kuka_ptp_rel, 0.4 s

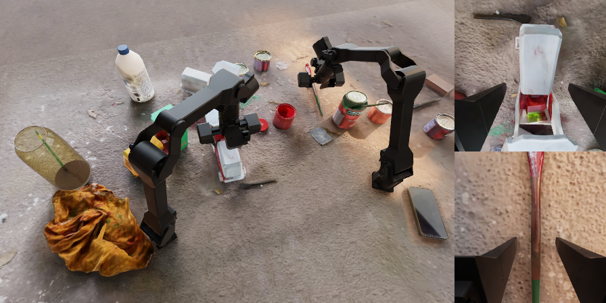R joints -52 125 91 -39 7 19, 478 -339 14, 31 -7 -95, -21 -98 1, 53. L joints 16 104 92 -78 0 128, 211 121 137, 0 0 -100, -2 100 0, 86. Camera -206 224 784, 50 -12 -86, -23 -97 0

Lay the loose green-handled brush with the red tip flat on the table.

R: PTP_REL {A1 0.54, A2 -2.58, A3 0.08, A4 -2.73, A5 0.58, A6 0.50}
R: GRIP(50.0)
L: GRIP(86.0)
